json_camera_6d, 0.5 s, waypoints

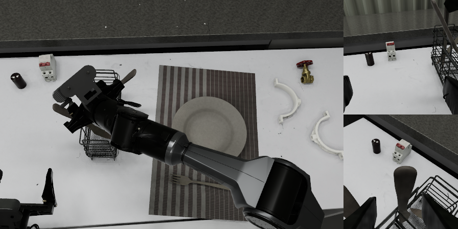R -201 -42 714, -59 -31 75, 69 -67 26, 46. L -320 132 692, -2 -83 55, 99 7 14, 100. Camera 864, 5 -42 -91
{"right": {"position": [-0.201, -0.042, 0.714], "rotation": [-0.423, -0.673, -0.607, 0.692, -0.672, 0.264], "gripper": 0.046}, "left": {"position": [-0.320, 0.132, 0.692], "rotation": [0.149, -0.551, -0.821, 0.989, 0.065, 0.135], "gripper": 0.100}}

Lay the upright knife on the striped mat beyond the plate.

{"right": {"position": [-0.206, -0.050, 0.721], "rotation": [-0.414, -0.678, -0.607, 0.698, -0.665, 0.267], "gripper": 0.030}, "left": {"position": [-0.320, 0.132, 0.692], "rotation": [0.148, -0.551, -0.821, 0.989, 0.065, 0.135], "gripper": 0.100}}
